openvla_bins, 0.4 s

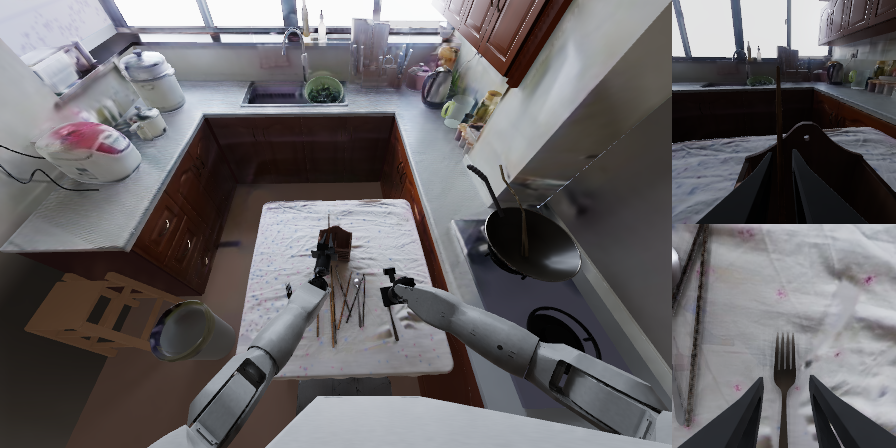R 216 297 908, -3 42 91, 99 -12 9, 40. L -32 51 929, 15 -86 49, 99 13 -9, 18. Base. Head 0 55. Camera 963, 1 -57 -82

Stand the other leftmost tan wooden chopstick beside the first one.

128 128 128 128 128 128 111 131 126 125 125 129 130 56 128 128 128 128 128
